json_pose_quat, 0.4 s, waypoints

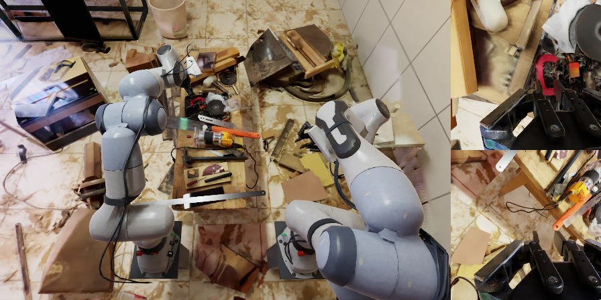R 339 -295 251, 17 44 -88, 65 62 44, 30. L 756 198 74, 12 -24 -96, -90 -43 0, 25. Camera -164 11 1118, 48 0 -88, 0 -100 0
{"right": {"position": [0.339, -0.295, 0.251], "rotation": [0.003, -0.361, -0.900, -0.243], "gripper": 0.030}, "left": {"position": [0.756, 0.198, 0.074], "rotation": [0.071, 0.839, -0.527, 0.113], "gripper": 0.025}}

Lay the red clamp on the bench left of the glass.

{"left": {"position": [0.756, 0.198, 0.034], "rotation": [0.065, 0.862, -0.489, 0.116]}}
